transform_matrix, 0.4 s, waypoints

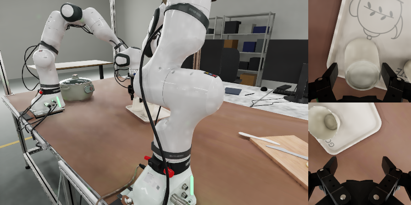R 405 -141 159, -1 -1 -100, 72 -69 0, 88. L 400 104 68, 0 0 -100, 10 -99 0, 76. Camera -379 -819 469, 68 66 -33, 70 -72 0
right matrix: 0.692 0.722 -0.006 0.405 0.722 -0.692 -0.006 -0.141 -0.008 0.000 -1.000 0.159; gripper: 0.088
left matrix: 0.995 0.103 -0.001 0.400 0.103 -0.995 -0.003 0.104 -0.001 0.002 -1.000 0.068; gripper: 0.076

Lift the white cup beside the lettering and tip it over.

right matrix: 0.691 0.723 -0.007 0.404 0.723 -0.691 -0.005 -0.138 -0.008 -0.002 -1.000 0.158
left matrix: 0.994 0.113 0.003 0.405 0.113 -0.992 -0.060 0.115 -0.004 0.060 -0.998 0.131; gripper: 0.088
